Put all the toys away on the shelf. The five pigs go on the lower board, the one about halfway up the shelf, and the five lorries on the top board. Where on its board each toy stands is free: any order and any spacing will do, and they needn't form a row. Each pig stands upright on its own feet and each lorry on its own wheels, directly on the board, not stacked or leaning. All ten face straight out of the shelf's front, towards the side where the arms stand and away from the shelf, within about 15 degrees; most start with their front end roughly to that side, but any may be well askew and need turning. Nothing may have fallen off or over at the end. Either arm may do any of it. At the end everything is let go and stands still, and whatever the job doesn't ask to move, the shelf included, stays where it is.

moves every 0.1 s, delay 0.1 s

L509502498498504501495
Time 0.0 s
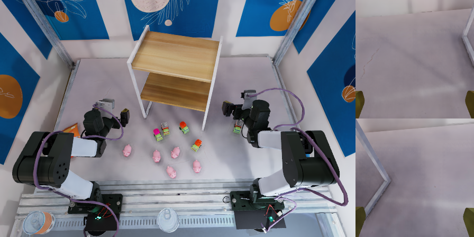C560 R566686379479539590597516515093 L428689372511536593599503487093

L517504495495509503495
L527507491492515505490
L538506488491520507491
L544501487491524507494
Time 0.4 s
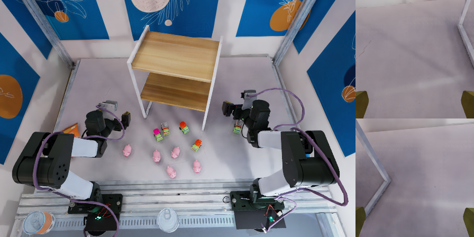C560 R566686379479539590597516515093 L432693370515543589598504481083

L546498487491526507500
L544498485490527507500
L544501481489527507500
L544502477488527507500
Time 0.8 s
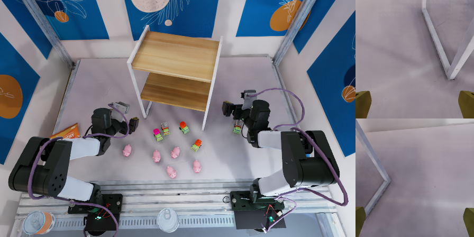C560 R566686379479539590597516515093 L444695366531554579591507459080

L543502474488528507500
L542499472489528507500
L540497471489528506500
L529495478492521504500
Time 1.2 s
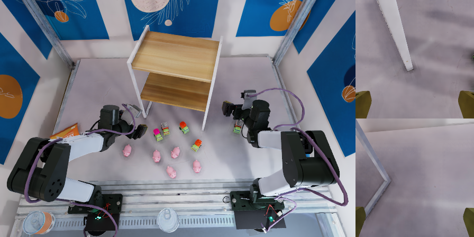C560 R566686379479539590597516515093 L456697359544565562578507437080

L526494479493519503500
L524494480493518503500
L526492481494519503500
L521491486496515501500
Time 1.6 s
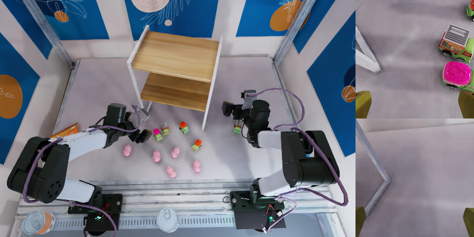C560 R566686379479539590597516515093 L463697354550572548566505425080

L517493487496513501500
L515496487495512501500
L517495488495512501500
L516495489496511500500
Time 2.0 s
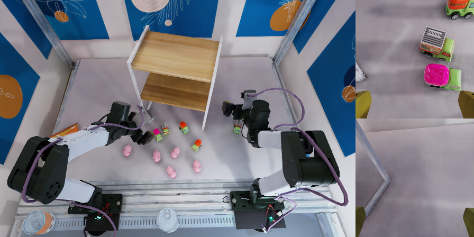C560 R566686379479539590597516515093 L467696351552575541558504418080

L515497489495510500500
L514498488495510500500
L514497490495510500500
L513496491496509500500
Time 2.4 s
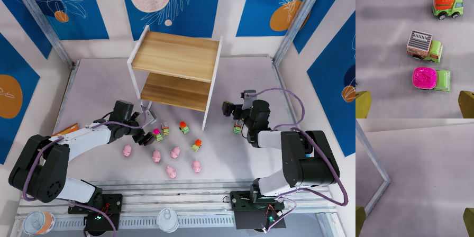C560 R566686379479539590597516515093 L470696349553577535552503415080

L511497492496507499500
L509497493497506499500
L507497494497505499500
L507496496498505498500
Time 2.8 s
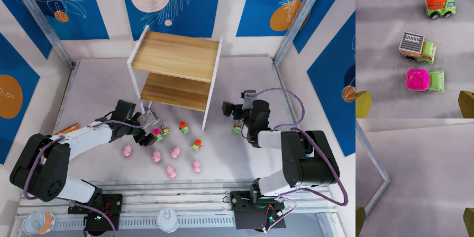C560 R566686379479539590597516515093 L471696348554578533549502413080

L507496496498504498500
L507496497498504498500
L506496497498503498500
L504498498499503499500
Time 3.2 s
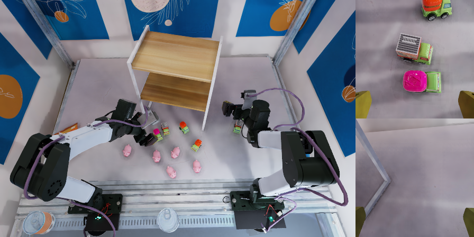C560 R566686379479539590597516515093 L472695348555578531548501412080

L502500497
L501501498
hold
hold
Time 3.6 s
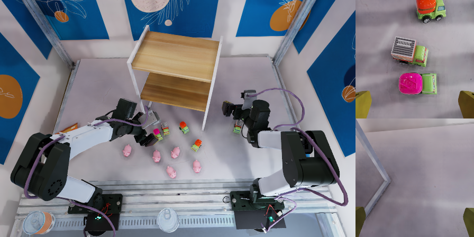C560 R566686379479539590597516515093 L473695347556578529546500411080

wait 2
L503505500
L507510499500502500500
L509517500
L508519504
L507517507503500499500
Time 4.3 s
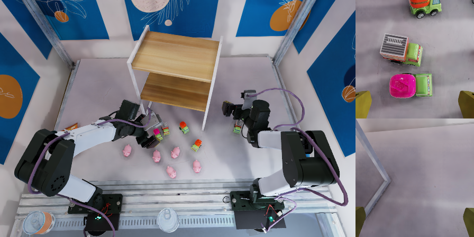C560 R566686379479539590597516515093 L475699346556579525543498410080

L505515506503499498500
L504514505503498499500
L503513503503498499500
L502513502502498499500
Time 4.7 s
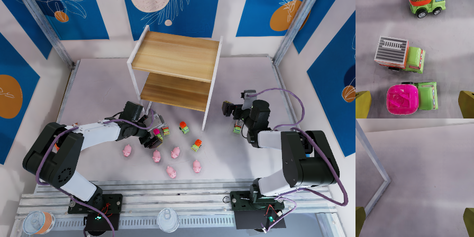C560 R566686379479539590597516515093 L477703347557578525542499409080

L500513502502497499500
L499513502501497500500
L499512502501497500500
L499509501501497500500
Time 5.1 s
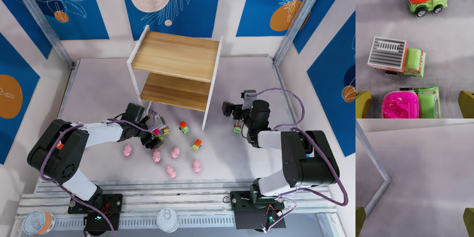C560 R566686379479539590597516515093 L478706348557578525541499409080

L498507501501497500500
L497505501501497500500
L497505500501496500500
L496506500501496500500
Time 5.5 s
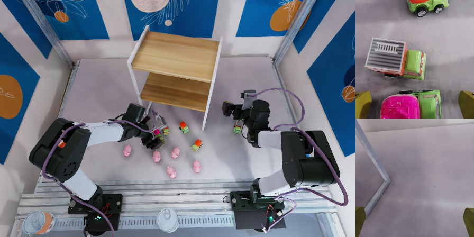C560 R566686379479539590597516515093 L479706348558578525541499409080

L496506500501496500500
L496505500500497501500
L497502502
L498501502
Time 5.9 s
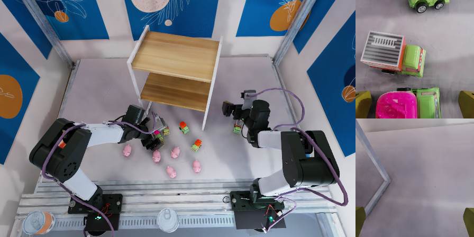C560 R566686379479539590597516515093 L478707347557578526543499410080

L499501501
hold
hold
hold
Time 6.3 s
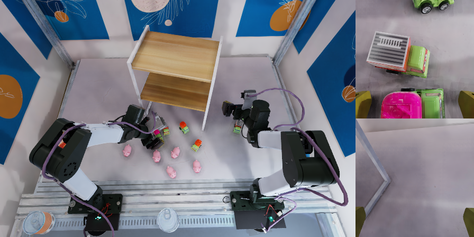C560 R566686379479539590597516515093 L478707348557578528544500410080

hold
L500501499500500500495
L500501499500500500495
L500500499500500500490
L500499500500500500490
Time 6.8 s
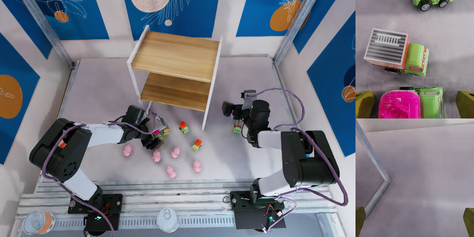C560 R566686379479539590597516515093 L478708348556578527544500410074

L500499501500500500490
L500499501500500500490
L500499501500500500490
L500499501500500499490
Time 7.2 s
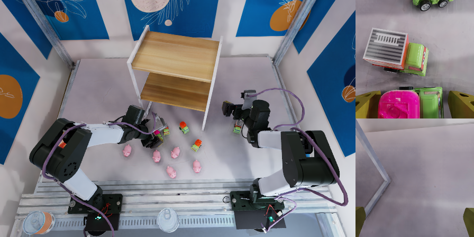C560 R566686379479539590597516515093 L478708348556578527544500410058

L500499501500500500490
L500499501500500500490
L500499501500500500490
L500499501500500500495
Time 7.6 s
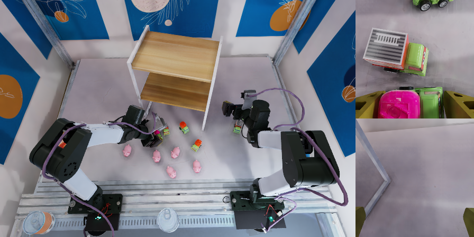C560 R566686379479539590597516515093 L478708348556578527544500410051

L500499501500500500495
L499492501500501500495
L498486500500501500505
L491481499500503500500
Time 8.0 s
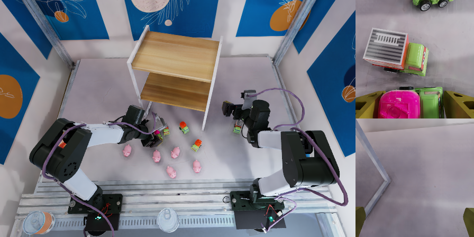C560 R566686379479539590597516515093 L478708348556578527544500410051

L485475496501506499500
L476476496502509498500
L474479495502511497500
L481485493501512498500
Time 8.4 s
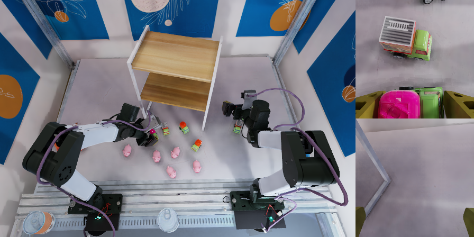C560 R566686379479539590597516515093 L471705348556579526543500410051

L487492490501512498500
L491493491501512497500
L491494493502510497500
L492496494501509497500
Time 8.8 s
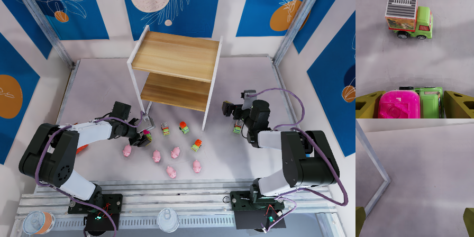C560 R566686379479539590597516515093 L465705346557579522536500407051

L496496493500508497500
L499499492499507497500
L500502492499505497500
L500505493498504497500
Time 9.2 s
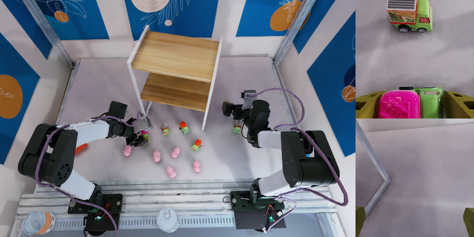C560 R566686379479539590597516515093 L463705346558579521532502405051

L499508493498504497500
L499507493498503497500
L500504494499503497500
L501501495500503497500
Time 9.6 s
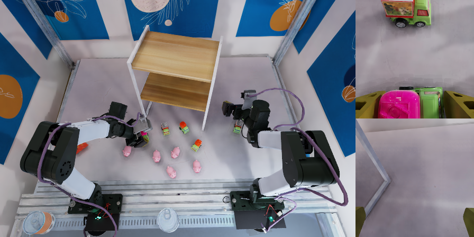C560 R566686379479539590597516515093 L463707346558579519531500405051

L501500495500503497500
L501500495500503497500
L501501495499503497500
L501501495499502497500
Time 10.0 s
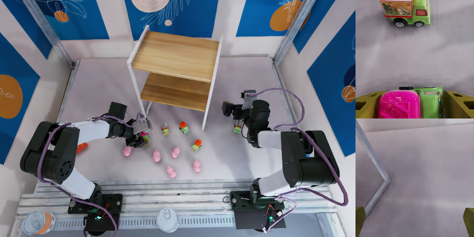C560 R566686379479539590597516515093 L463707346559579519530501405051

L501501496
L501500497
hold
hold
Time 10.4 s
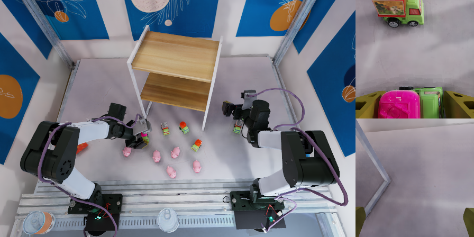C560 R566686379479539590597516515093 L463707344561578517528499404051

hold
hold
R500500500500500500495 L499500501500500500521
R500500500500500500495 L499499501500500500521
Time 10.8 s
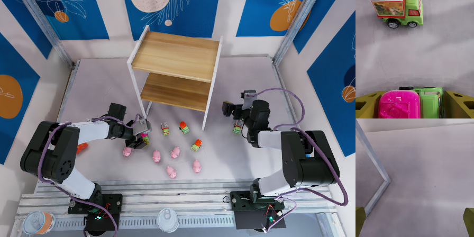C560 R566686379479539590597516515092 L463707344561577517528499404054

R500500500500500500490 L499500501500500500513
R500500500500500500490
R500500500500500500490
R500500500500500500490
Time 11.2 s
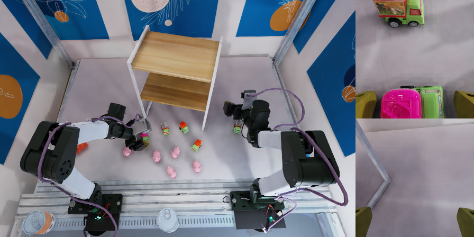C560 R566686379479539590597516515079 L463707345561577517528499404071

R500500500500500500490
R500500500500500500491
R500500500500500500495
hold
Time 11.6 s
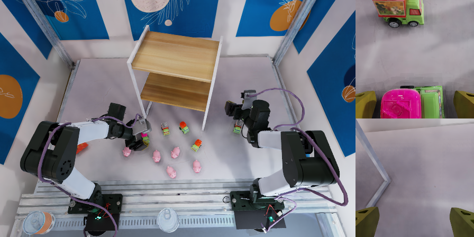C560 R566686379479539590597516515066 L463707345561577517528499404071

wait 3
R500502498498501500500 L498490500
R501503497496502499500 L495482499
R501505495494503499500 L491469498
R502504494493504499500 L489456497
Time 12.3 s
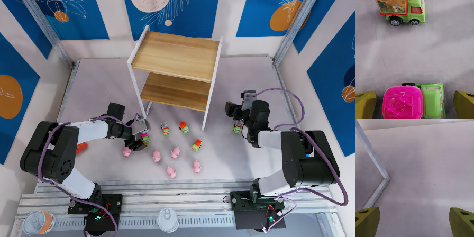C560 R566687378480541589598516515065 L462706345561578517529499404071

R502502493492505498500 L493449499502496501500
R503500492492506498500 L497451498500492502500
R503499492491507498500 L506465500498485504500
R504498493491507499500 L510478505496477505500
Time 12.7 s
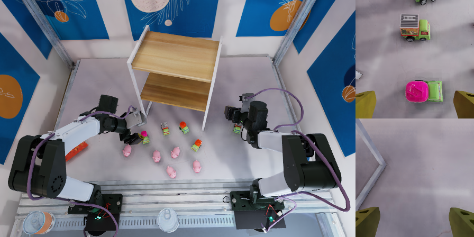C560 R566691374483551585598515511065 L460692347561576523532503405071

R504497493491508499500 L515489508496472506500
R504498492491508499500 L515491515499469505500
R504498491491508498500 L514490523504466504500
R505498491491507498500 L514488526508465503500
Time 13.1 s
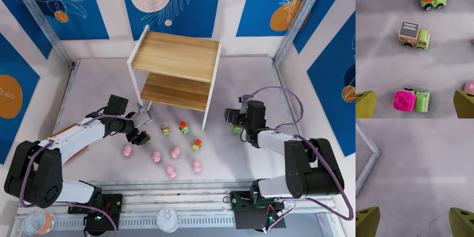C560 R566693371488559579599514504065 L466691345552581527549498413071

R505496491492507498500 L513487526510464502500
R505496491492507498500 L512488525511463501500
R504495491492507498500 L511490524511463500500
R504495491492508498500 L510493523512462500500
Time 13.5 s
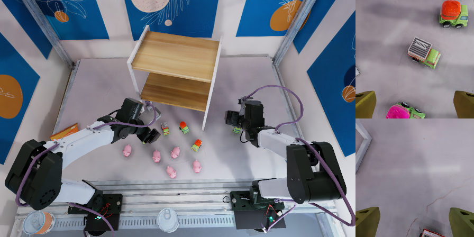C560 R567695367493567573599512499065 L473690348540582542569503428071

R505495490492508498500 L509495521512462499500
R505495489492508498500 L509493521514462498500
R505495488492507498500 L509489521516463497500
R505494488493507498500 L509486521518463496500
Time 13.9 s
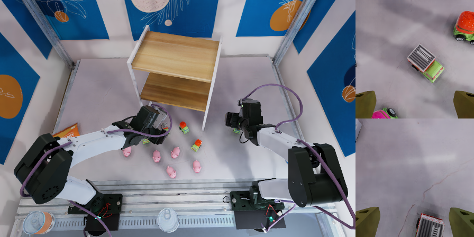C560 R567697364497574567599510493065 L477694349524581553586508449071

R505494488493507498500 L510484520519464495500
R505493487493507497500 L509484518520464494500
R505493487493507497500 L508486516521464493500
R505493487493507497500 L506487513522465493500
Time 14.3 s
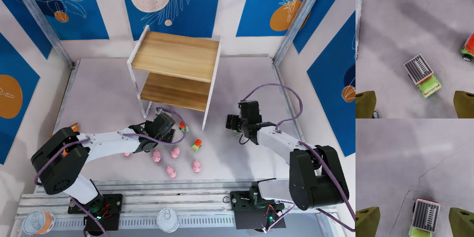C560 R568698360501580560599507488065 L482696350508576564596512474071

R505493487493507497500 L504487511523467493500
R505493488493507497500 L502486510523470494500
R505492489494506498500 L500485509521473495500
R505492490495506498500 L498486507520476495500
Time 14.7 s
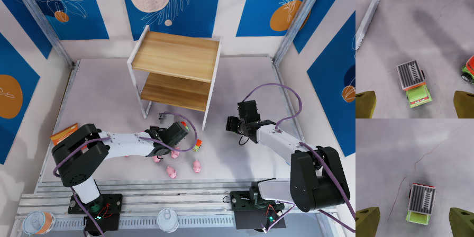C560 R568699356505584553599504484065 L486698351494567574600509500071

R505492490496506497500 L496488504519478497500
R504492490496505497500 L495491501518479498500
R504491492497505497500 L495491500517482500500
R505490496499504498500 L493488501514486501500
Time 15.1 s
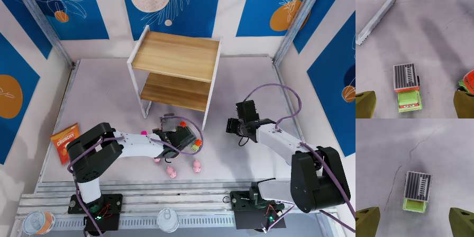C560 R569699353508587548598502481065 L488699351485560578598503517071

R504489498500504498500 L491485501512490502500
R503489500501503498500 L491484502510493503500
R503489501501503498500 L493486502509495503500
R503489501501503499500 L494486502509496503500
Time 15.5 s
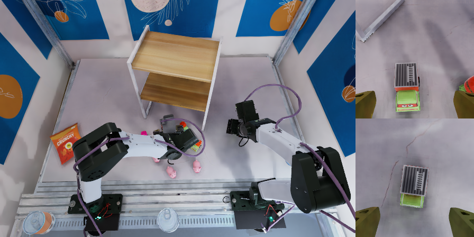C560 R569699351509588546598501480065 L488699351480557580597500524071

R503490502 L495487502508496503500
R502494500 L496489501507497503500
R502499499 L496491502505498503500
R501501498 L496495502503499502500
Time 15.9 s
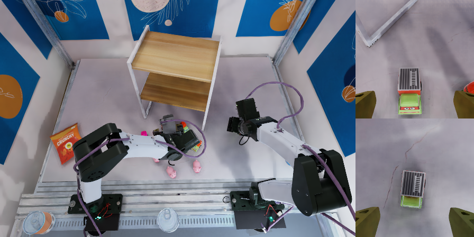C560 R569696352510588547597500478065 L487697351478553582596500526071

L497498501
hold
hold
hold
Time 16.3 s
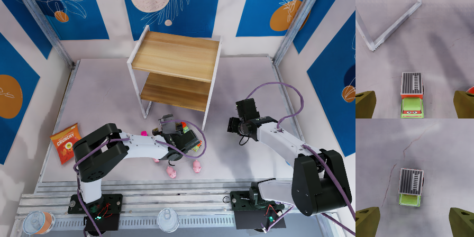C560 R570697352511588547597500477065 L486696352476550583596501527071

hold
R500509506501502500500 L498510504500500500495
R500517510501504500500 L497517506500500500495
R500522513501506500500 L495523508499500501494
R500520511501505500500 L495522506
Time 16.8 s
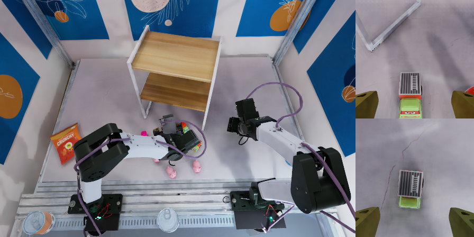C560 R570698352512588546597500475065 L487697352476550583596500527066

R499516511502504500500 L494521506
R500514511503504500500 L496518506
R500517510502504500500 L497519506
R500516508502503500500 L496520505
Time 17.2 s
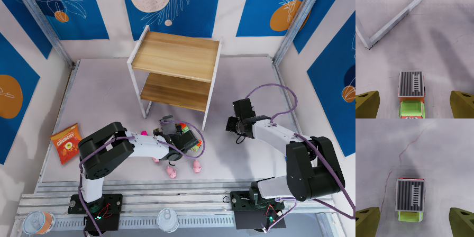C560 R570702355514588545596499471065 L486701354476550583596501527064

R499515508502503500500 L496519505
R499515507502503500500 L496518504
R500516506501503500500 L496518504
R500515505 L496517504
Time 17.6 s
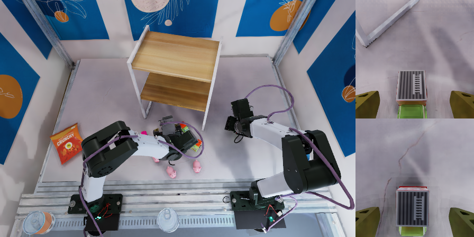C560 R570705357516588545595500468065 L485704355475549583596501528064

R500512504 L497515503
R500509503 L498513502
R500508502 L498512500
R500508501 L498512500
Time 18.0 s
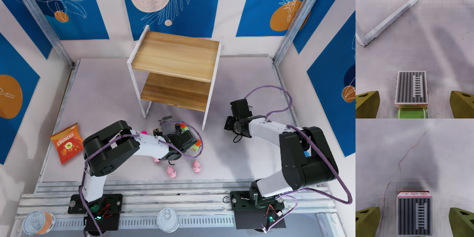C560 R570706358516588545594500467065 L485705356475549584596501528064

R500508501 L497512500
R500509500 L497512500
R500508499 L497511500
R501506498 L500507500
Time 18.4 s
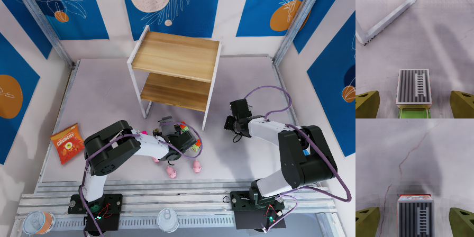C560 R570707358516587546594500466065 L484706356475549583596502528064

R501504498 L502503500
R500502499
R500502498
R501501498
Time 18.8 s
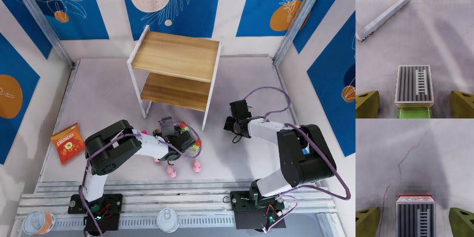C560 R570708358516587546594500466065 L484708356476551583596502527064

R500501498
hold
hold
R500500499500500500495 L499500500500500500495
R500500499500500500495 L500499499500501500495
